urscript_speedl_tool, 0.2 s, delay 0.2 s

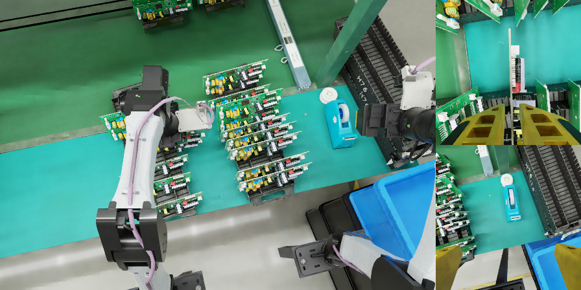R 354 631 262, -1 88 47, 100 0 1, 94. L -98 803 291, 23 97 11, 20 7 -98, 14. Camera 939, 0 95 31, 100 0 0

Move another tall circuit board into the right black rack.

speedl(in_tool([0.000, 0.000, 0.000, 0.00, 0.00, 0.00]), a=5) # right
rq_move(0) # right
speedl(in_tool([0.000, 0.000, 0.000, 0.00, 0.00, 0.00]), a=5) # left
rq_move(218) # left
